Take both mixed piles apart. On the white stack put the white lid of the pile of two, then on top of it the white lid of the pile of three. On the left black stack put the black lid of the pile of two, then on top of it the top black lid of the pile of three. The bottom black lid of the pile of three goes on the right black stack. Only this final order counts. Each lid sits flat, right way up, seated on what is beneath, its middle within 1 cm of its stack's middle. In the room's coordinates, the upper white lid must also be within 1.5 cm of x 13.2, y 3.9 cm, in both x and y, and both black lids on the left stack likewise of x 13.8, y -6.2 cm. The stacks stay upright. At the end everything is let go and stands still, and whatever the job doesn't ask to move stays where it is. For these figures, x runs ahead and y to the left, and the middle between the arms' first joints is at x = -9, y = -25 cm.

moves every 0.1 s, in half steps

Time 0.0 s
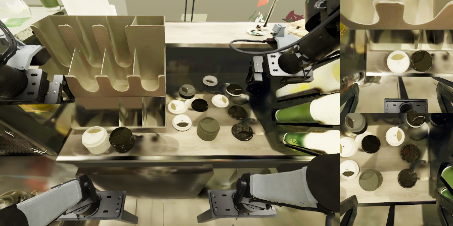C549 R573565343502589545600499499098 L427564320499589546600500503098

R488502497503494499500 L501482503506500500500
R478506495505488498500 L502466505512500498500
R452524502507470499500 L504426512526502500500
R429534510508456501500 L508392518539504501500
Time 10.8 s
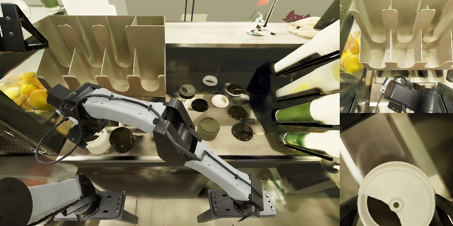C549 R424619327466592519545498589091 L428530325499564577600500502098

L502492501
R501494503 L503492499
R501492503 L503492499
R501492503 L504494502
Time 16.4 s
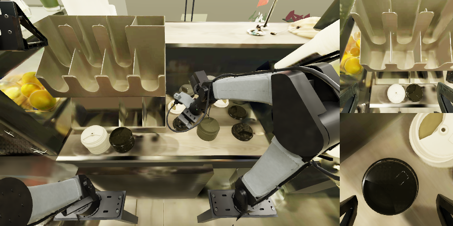C549 R519628355470592525558497582098 L428529325499563578600500501098

R498502495
hold
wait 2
R493510497499502502500
R489522495
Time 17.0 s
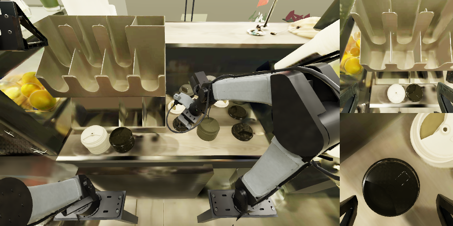C549 R518628355469592525558497582098 L428529325499563578600500501098

R487534495497504501500
R487542495496506500500
R490538498498506499500
R496530500
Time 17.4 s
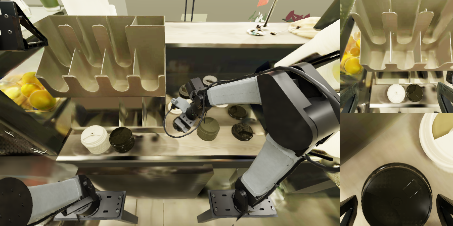C549 R515635354468591525559498581098 L428529325499563578600500501098

R502516501
R504508502
R504502502
hold
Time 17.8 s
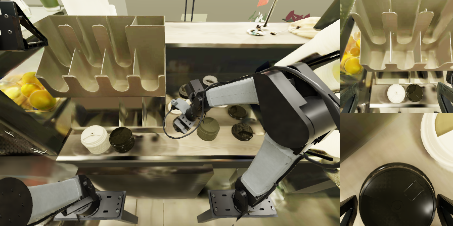C549 R515636354469592525560498580098 L428529325499563578600500501098

hold
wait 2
R502502501498500499484
R502502501498500499484
R502500501500500500492
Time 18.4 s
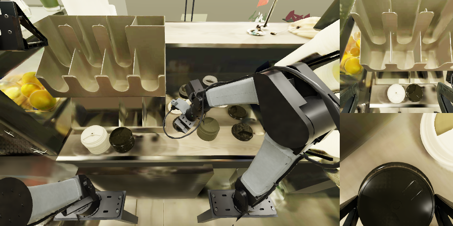C549 R515636354469592525560498580091 L428529325499563578600500501098

R502500501500500500492
R502500501500500500492
R500464506504500502490
R499426513509500504490
R501410487509500506490
R498400469510498506490
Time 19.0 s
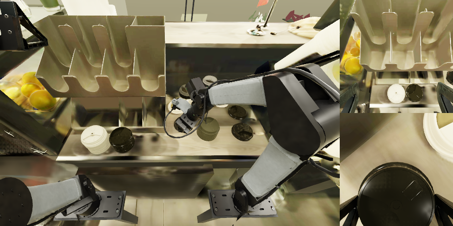C549 R517631351470593523560499580091 L428529325499563578600500501098

R493416454509500506490
R489442442
R491470447502502501490
R496478457
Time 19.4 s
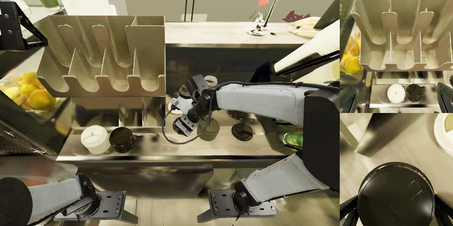C549 R514623342468592524558499581091 L428529325499563578600500501098

R496488483
R499498497500502500490
hold
R498496504
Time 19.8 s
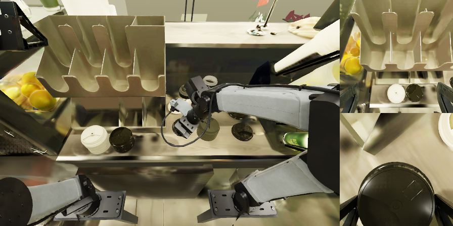C549 R514623340469592524559499581091 L428529325499563578600500501098

R498496504
R498494504
R498494504
R500494504
R498494504
R498494504
R498494504
R498494504
R498494504
R498494504
R498494504
R496482483
R492470460504498502490
R472456430504496502490
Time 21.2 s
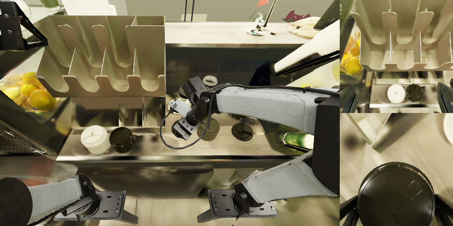C549 R513621337469592523558499582091 L428529325499563578600500501098

R455450408505494504490
R412452419501502503490
R380452440498512504490
R350456480500526504490
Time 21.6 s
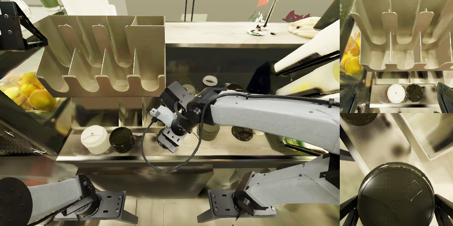C549 R495614322467592521552499586091 L428529325499563578600500501098

R339460508502538505490
R340472526500544504490
R343474535500546504490
R356480541502542505490
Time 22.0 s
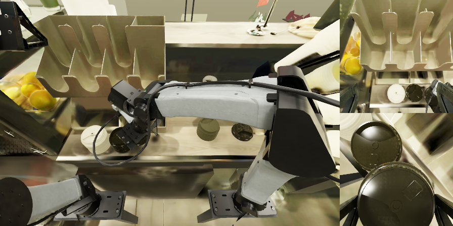C549 R467611324471592525564499577091 L428529325499563578600500501098

R366484538502538505490
R396508533503530508490
R416528531506522511490
R464554520504516502490
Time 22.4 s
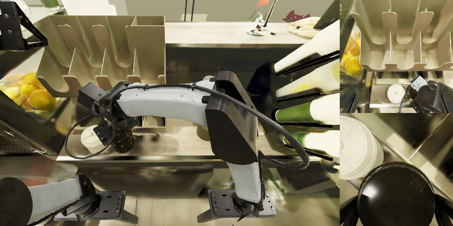C549 R450615329472591530574501568091 L428529325499563578600500501098

R494566509500510494490
R507546503499506493490
R511530500500502494490
R508518501
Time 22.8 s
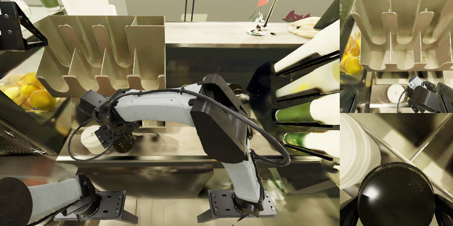C549 R449620329474592530575500566091 L428529325499563578600500501098

R506514500
R506514500
R506514500
R506514500
R506514500
R506514500
R506514500
R506512500
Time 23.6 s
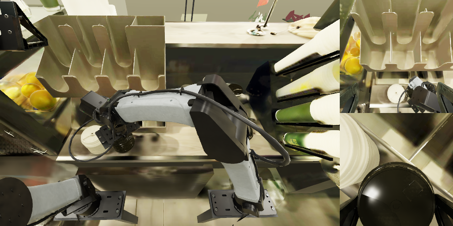C549 R450621329475592530576499565091 L428529325499563578600500501098

R504508502
R502506501
hold
hold
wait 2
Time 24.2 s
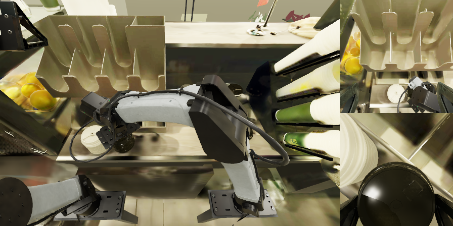C549 R450622329475592531576499565091 L428529325499563578600500501098

R500502500499500497514
R500502500500500500509
R500498500500500500506
R500494500
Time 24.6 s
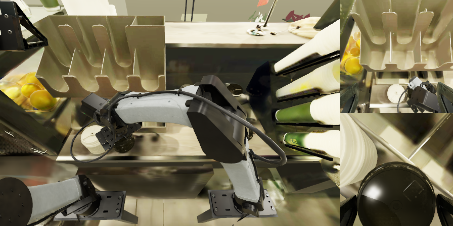C549 R450623329476592531576498565098 L428529325499563578600500501098

R500494500
R500494500
R497442497503500508500
R496388494507500516500
R534386490508506516500
R567388490511510522500
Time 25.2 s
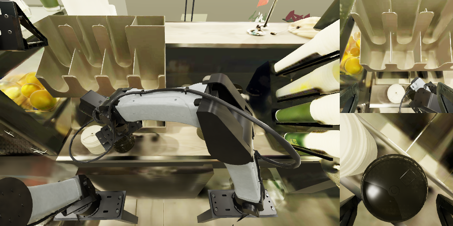C549 R454616327476592531576498565098 L428529325499563578600500501098

R621420489514516519500
R652458488513520516500
R672480503514526512500
R677484522514532512500
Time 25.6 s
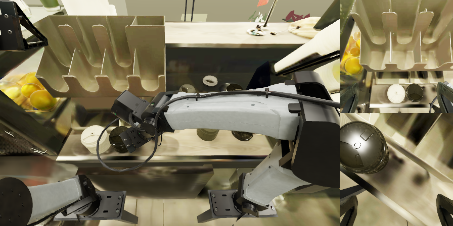C549 R479612324473588539581499559098 L428529325499563578600500501098

R671484548517540511500
R666486564518544509500
R659490582517550507500
R656492589516554504500
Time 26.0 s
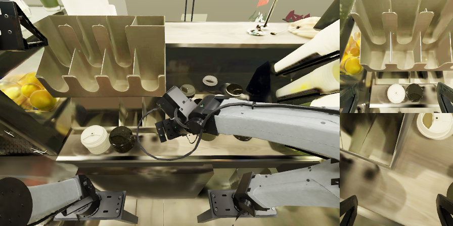C549 R507612334482584551594499535098 L428529325499563578600500501098

R649502600513556501500
R645514605510556497500
R638498617512556498500
R635484624515554500500
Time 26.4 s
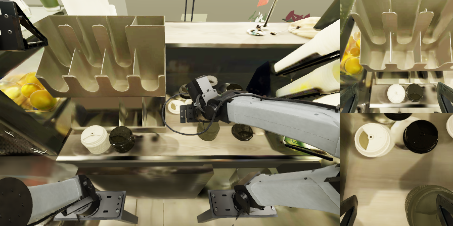C549 R531614353501581559600499500098 L428529325499563578600500501098

R634478626517556500500
R635468631519556501500
R638474628518554499500
R641478625518554499500
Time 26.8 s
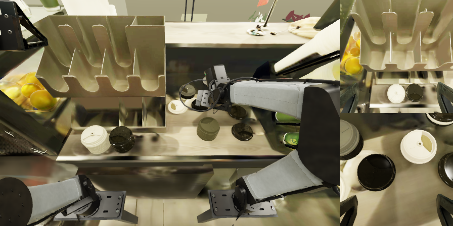C549 R554615373520577560595499470098 L428529325499563578600500501098

R644476624519552497500
R646472624519552497500
R646474618517550494500
R648476614516550493500
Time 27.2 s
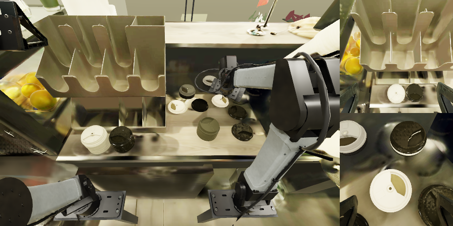C549 R577616392538573556584498445098 L428529325499563578600500501098

R645474611516546493500
R642472608516546492500
R626472593514540493500
R612476580514536493500
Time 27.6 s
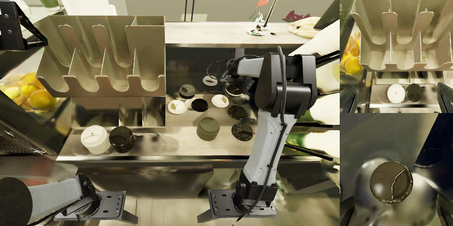C549 R598616409553569549570498429098 L428529325499563578600500501098

R575488561513528495500
R546500551510524496500
R500500500500500500500
R500500500500500500500
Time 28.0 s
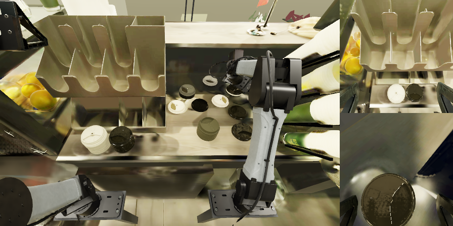C549 R602623412556570543565495424098 L428529325499563578600500501098

R498504480493498501500
R500480500
R498476504
R500476504
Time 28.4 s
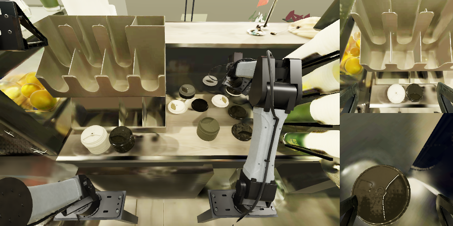C549 R602625410556572541565492424098 L428529325499563578600500501098

R500476504
R502460522514500502500
R505446541523504503500
R506448550523506501500
R506456554522508498500
R506480543515510495500
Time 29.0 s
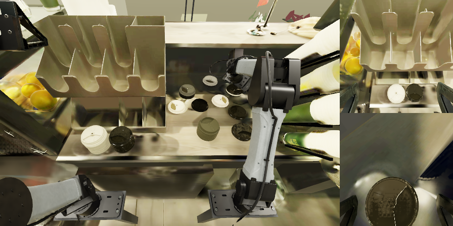C549 R603621416557568545563498423098 L428529325499563578600500501098

R504486538513510495500
R505498519508508497500
R506508502503506497500
R506504500
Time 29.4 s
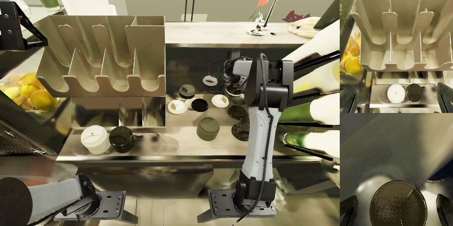C549 R602622418560566545561499421098 L428529325499563578600500501098

R505504498
R503504497
R503504499
R503504499
R503504499
R503504499
R503504499
R503504499
R503504499
R503504499
R503504499
R503504499
R498516499500504500500
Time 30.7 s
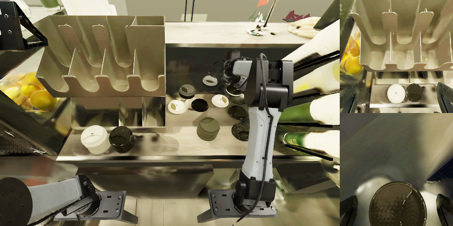C549 R603622418561566545560499420098 L428529325499563578600500501098

R496528500
R492540499499506502500
R490546498499506502500
R493540497
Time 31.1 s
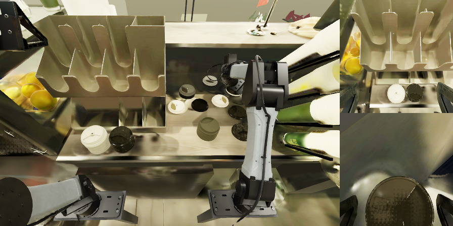C549 R602628418561566543558499419098 L428529325499563578600500501098

R495530496
R499516497
R500506500
hold
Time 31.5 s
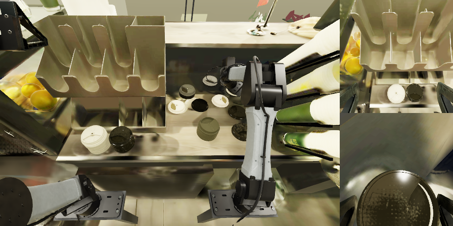C549 R602631418562566543558499418098 L428529325499563578600500501098

hold
hold
R501446507504498500500
R505390515512498498500
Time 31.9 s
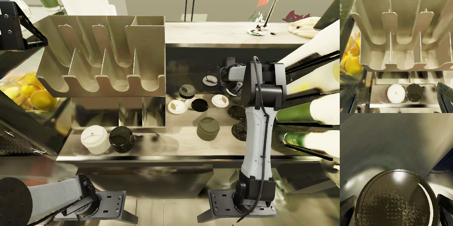C549 R602631417562567541557498418098 L428529325499563578600500501098

R515386517513494501500
R524382525517490500500
R510432517511494500500
R500478511504500500500
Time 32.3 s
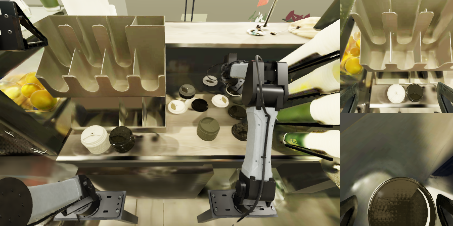C549 R602627418561567543559498419098 L428529325499563578600500501098

R496504500502502501500
R494526493498502499500
R497530490
R496532490
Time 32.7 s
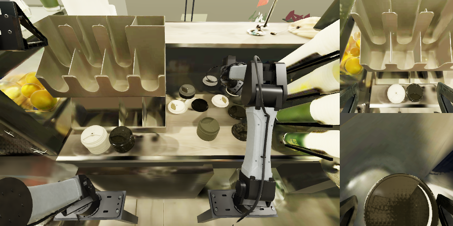C549 R602631417561567542558498419098 L428529325499563578600500501098

R498516495
hold
R499504497
R499504497
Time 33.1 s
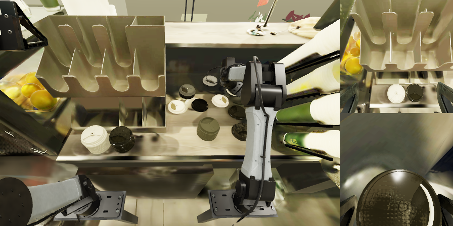C549 R602631417562566542558498418098 L428529325499563578600500501098

R499504497
R498504499
R498504499
R498504499
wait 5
R498466504506500500500
R500432506513500501500
R499418508517500500500
R499404508519500501500
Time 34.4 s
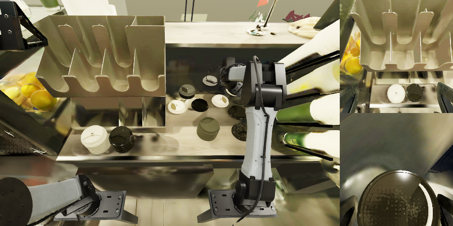C549 R602631417562566542557498418098 L428529325499563578600500501098

R500432506513500501500
R500464506506500500500
R498472504
R500470506
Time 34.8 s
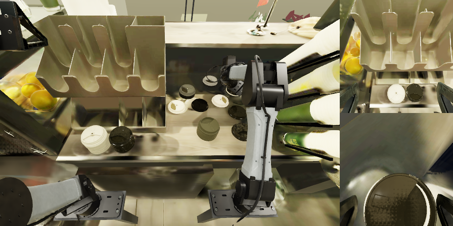C549 R602629417562566543557499418098 L428529325499563578600500501098

R500470506
R500470506
R500470506
R500470506
R500470506506498500500
R499470508506498500500
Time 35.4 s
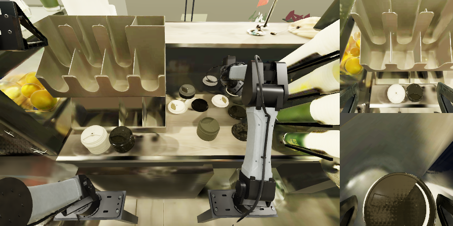C549 R602629417562566542557499418098 L428529325499563578600500501098

R500472506506500500500
R501470507507500499500
R501470507507500499500
R501470507507500499500
R501470507507500499500
R501476503504500500500
R500482500
R501486498
R500492496503500499500
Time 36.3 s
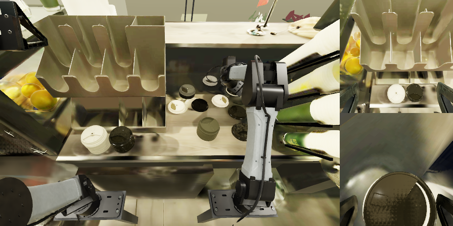C549 R601630417562567542557499418098 L428529325499563578600500501098

R500490496
R501486498
R500484500
R500484500
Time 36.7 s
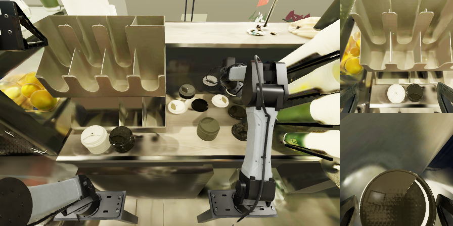C549 R601631416562567542557498418098 L428529325499563578600500501098

R500482500
R500482500
R500480500
R500480500
R499480502
R501478503
R501478503
R501478503
R501478503
R501478503
R501478503
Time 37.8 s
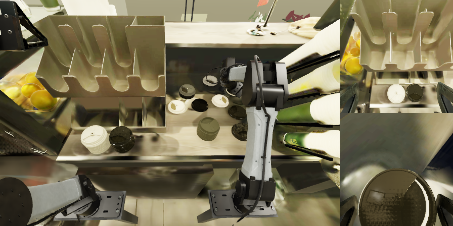C549 R601631416562567542557498418098 L428529325499563578600500501098

R500480500
R500480500
R501482503
R501488503
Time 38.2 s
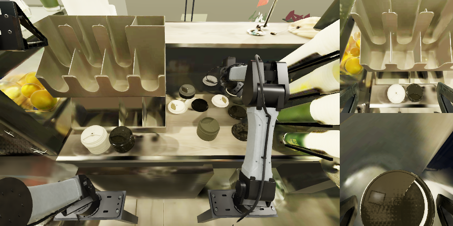C549 R601630416562566542557499418098 L428529325499563578600500501098

R499490502
R499488502
R501496498500500500500
R500504496
R500508496498500499500
R500510494
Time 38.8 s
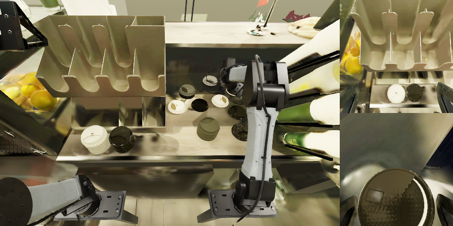C549 R601631415562567542557499418098 L428529325499563578600500501098

R501504498
R499504497
hold
hold
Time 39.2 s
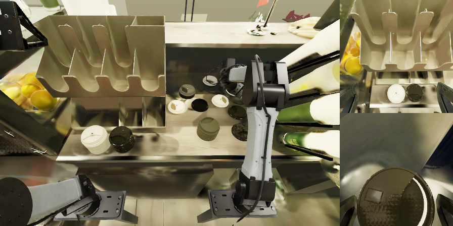C549 R601631415562567542557499418098 L428529325499563578600500501098

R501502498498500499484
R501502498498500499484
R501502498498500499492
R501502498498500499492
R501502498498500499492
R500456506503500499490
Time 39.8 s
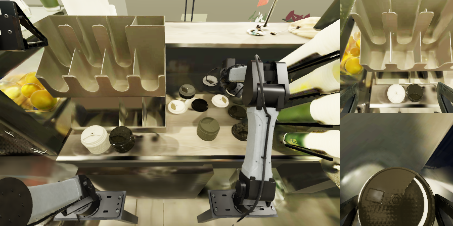C549 R601631415562567542557498418091 L428529325499563578600500501098

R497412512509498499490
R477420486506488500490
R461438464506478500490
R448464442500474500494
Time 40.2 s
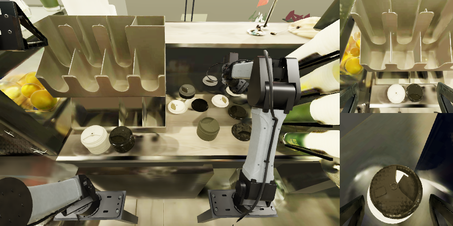C549 R598621410559565547561501421081 L428529325499563578600500501098

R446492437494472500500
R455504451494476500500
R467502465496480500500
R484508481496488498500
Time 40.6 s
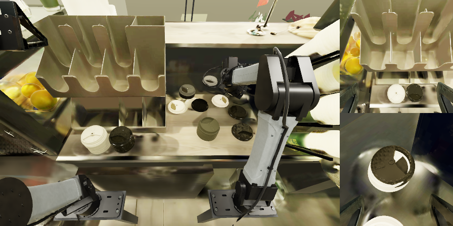C549 R591621402554566552569500427081 L428529325499563578600500501098

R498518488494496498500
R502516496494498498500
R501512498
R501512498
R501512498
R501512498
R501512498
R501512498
